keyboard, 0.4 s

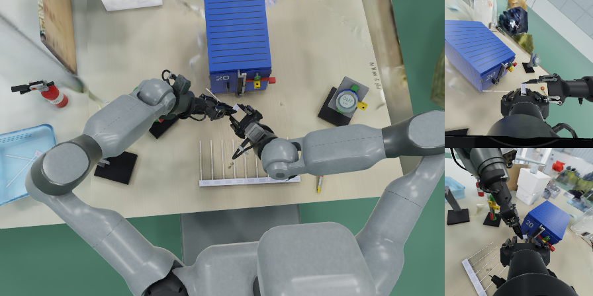R 34 1272 381, -36 70 62, 65 -28 70, 37. L 27 1271 382, 73 67 11, 55 -48 -69, 19. Camera 1492, 0 98 20, 100 0 0

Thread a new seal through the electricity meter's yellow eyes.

R> a1 s1 x37 L> d2 r2 w1 z15
